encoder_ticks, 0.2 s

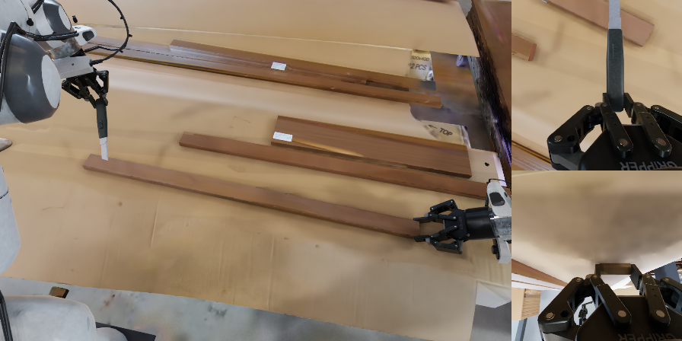R joints 89 -63 -121 -132 -16 138 -110, 447 -359 18, 4 77 -64, -100 4 0, 49. L joints 10 37 17 -87 -19 115 12, 626 584 136, -5 -16 -99, -37 92 -13, 28. Camera 6 -20 812, 56 12 -82, 20 -98 -1
3056,1335,677,542,1869,3618,798,49,2167,2474,2245,1060,1834,3357,2179,28

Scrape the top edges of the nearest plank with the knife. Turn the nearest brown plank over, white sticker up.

3057,1334,673,539,1867,3627,800,9,2141,2393,2240,954,1889,3428,2295,0
